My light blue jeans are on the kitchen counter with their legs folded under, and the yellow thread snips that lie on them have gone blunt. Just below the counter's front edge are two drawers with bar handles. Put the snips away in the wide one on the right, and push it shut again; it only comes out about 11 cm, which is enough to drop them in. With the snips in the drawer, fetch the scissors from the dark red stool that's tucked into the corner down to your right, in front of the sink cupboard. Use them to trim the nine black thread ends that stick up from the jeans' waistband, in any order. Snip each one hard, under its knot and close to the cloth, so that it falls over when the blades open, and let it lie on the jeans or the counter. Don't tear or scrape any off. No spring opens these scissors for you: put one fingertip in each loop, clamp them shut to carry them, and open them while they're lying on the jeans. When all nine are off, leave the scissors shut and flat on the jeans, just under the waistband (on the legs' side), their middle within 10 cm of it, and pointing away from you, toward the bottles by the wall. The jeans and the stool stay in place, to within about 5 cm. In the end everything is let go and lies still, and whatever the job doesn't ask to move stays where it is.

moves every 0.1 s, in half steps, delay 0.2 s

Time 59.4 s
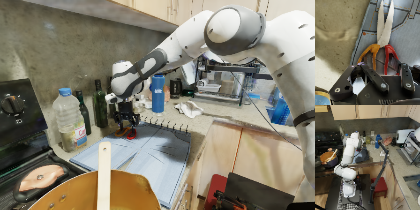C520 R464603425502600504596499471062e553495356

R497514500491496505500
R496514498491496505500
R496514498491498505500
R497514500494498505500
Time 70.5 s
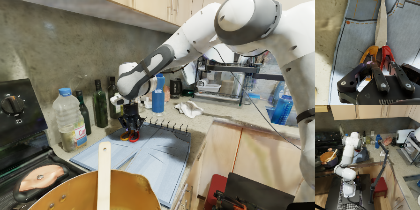C520 R471604418502600498597498475029e557489353

R496504501504506505505
R496504501502506503505
R497504502502506503523
R497506502502506503518
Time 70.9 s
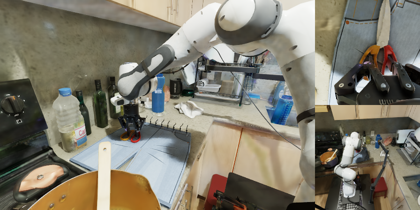C520 R472605418501600498597498475041e558489353

R499504508502506503516
R501504514502504503506
R503500520
R504500525
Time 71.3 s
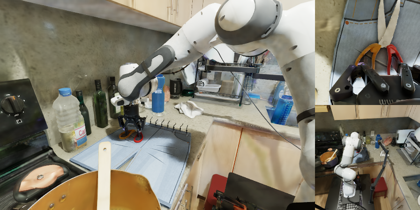C520 R471605418500600499597499474061e558489353

R502500519
R498500514
R494500512
R493500511
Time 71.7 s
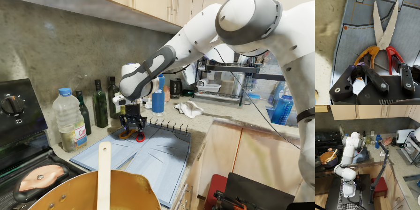C520 R473605420500600499596500473062e558489354

R493500511
R493500511
R495500509
R495502506
R496502505
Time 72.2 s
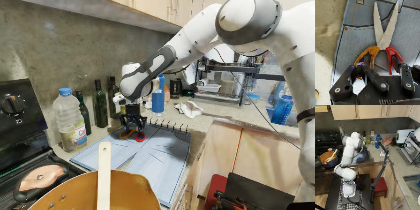C520 R473605420500600500596500472062e559489354

R495504504
R497504502
R498504501
R498504501
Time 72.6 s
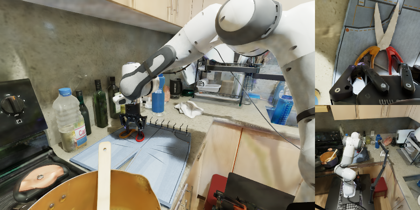C520 R472605421499600500596501472062e558489354

R500504500
R500504500
R500504500
R502504499
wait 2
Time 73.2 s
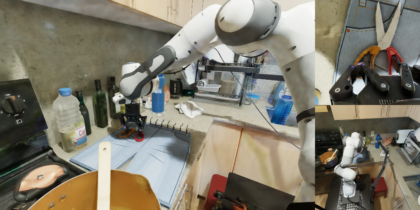C520 R472605421499600500596501473062e558489354

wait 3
R505502509
R508502519
R514502535
R520502548
R522500554
R523498556
R522498551
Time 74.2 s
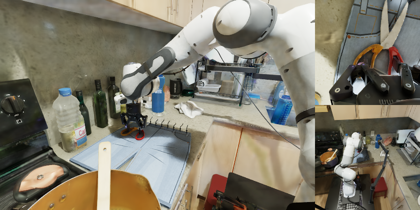C520 R473605426499600501596501473062e558491356

R523498548
R522496538
R519496531
R518494519
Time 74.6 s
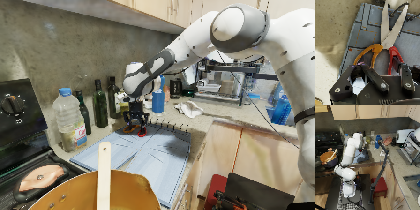C520 R475606433499600501596502473062e558493358

R516492511
R514492505498502497460
R513490500498502497460
R511492501498502497460
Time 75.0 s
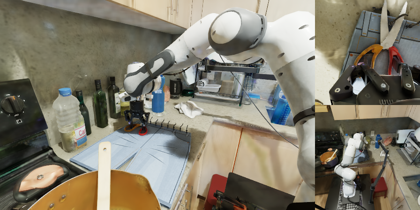C520 R475605435499600501596501473061e558495359

R507496499499500498460
R507496499499500498460
R507498499499500498460
R507500499499500498506
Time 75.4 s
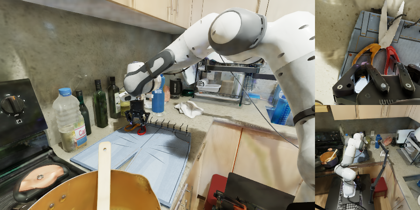C520 R476605435499600500596501473047e558495359

R507500499499500498506
R507502499499500498521
R507502499499500498516
R507502499500500500518
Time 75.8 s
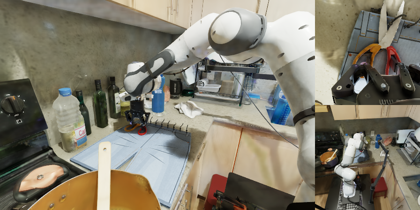C520 R476605435500600500596500473052e558495359

R506498501500500500509
R503492500
R502490499
R502488499
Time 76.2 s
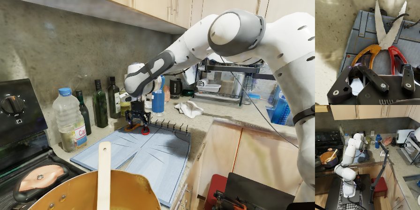C520 R477606435500600500596500473071e558495360

R502488499
R502488499
R502488499
R502488499
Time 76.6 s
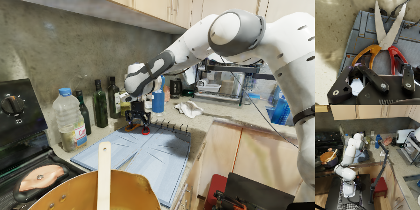C520 R477606435500600500596500473071e558495360

R502488499
R502488499
R500488497
R500490497
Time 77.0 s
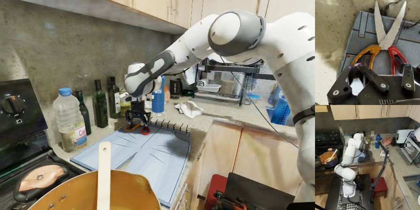C520 R477606436500600500596500473071e558495360

R502492496
R502496496
R502500496
R502502496
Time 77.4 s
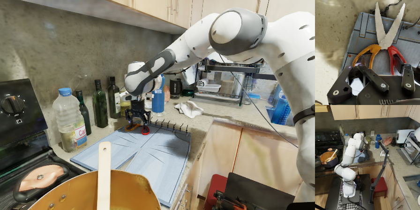C520 R477605436500600500596500473071e558495360

R503502498
R503502498
R503502498
hold
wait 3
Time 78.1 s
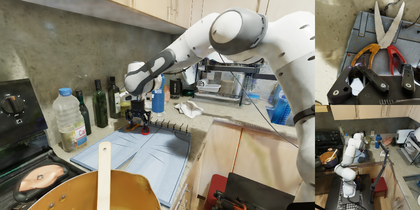C520 R477605435500600500596500473071e559495359

hold
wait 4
R497500500500500500484
R497498500500500500484
R497498500500500500471
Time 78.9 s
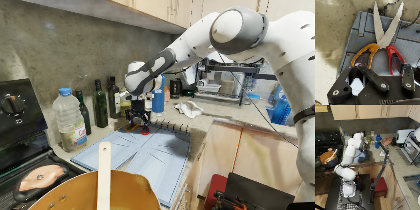C520 R477605435500600500596500473070e559494359

R497496500500500500482
R497496500500500500460
R497498500500500500460
R497500500500500500463
